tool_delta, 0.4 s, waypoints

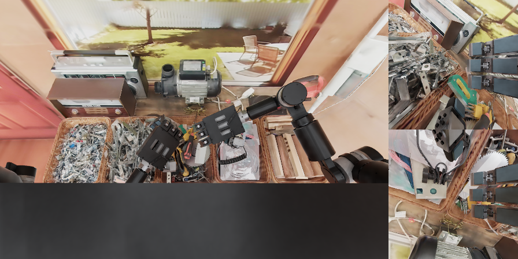R 112 713 319, 25 89 37, 93 -11 -34, 44, tips -112 -62 133, -109 -113 134, -85 -132 134, -63 -152 127. L -120 719 311, -39 82 41, -4 -46 89, 36, tips -112 66 131, -104 107 130, -80 126 131, -58 146 124. Base. Head 0 63. Camera 864, 1 89 46, 100 -1 0

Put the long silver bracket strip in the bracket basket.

R500500500500500500499t500500500i500500500m499499500r500500500 L477472559500500500499t500500500i500500500m500500500r500500500 B500500500 E500499
